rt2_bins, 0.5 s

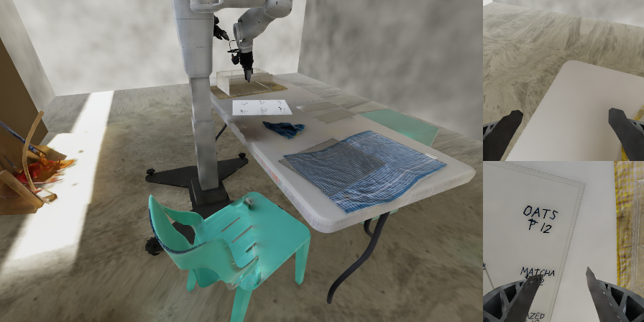R 258 6 139, 16 19 -97, 9 98 20, 46. L 284 578 296, 75 35 -56, 43 -90 1, 82. Camera -218 -1270 471, 27 79 -55, 95 -32 0

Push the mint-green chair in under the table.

0 128 80 118 135 145 111 97 128 128 128 128 128 128 0
